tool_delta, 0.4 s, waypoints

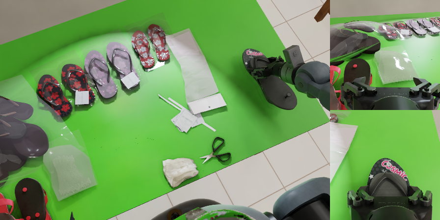R 346 1147 573, -33 78 53, 87 3 50, 84. L -335 1072 27, -15 60 78, 98 -1 20, 103. Camera 1199, 0 95 32, 100 0 0

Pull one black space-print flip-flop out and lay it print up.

R559382452532516476459 L511514502494506501500
